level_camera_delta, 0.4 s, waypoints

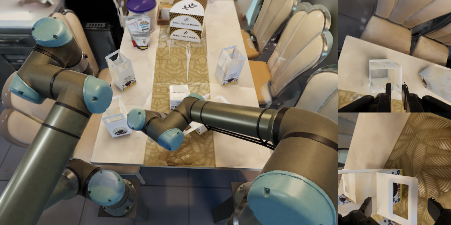R 49 811 445, 54 77 34, -65 64 -41, 88. L -297 581 478, -7 96 26, -23 -27 93, 19. Camera 942, -1 85 53, 100 2 0

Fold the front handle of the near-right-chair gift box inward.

R515518517500500500499 L500500500500500500501
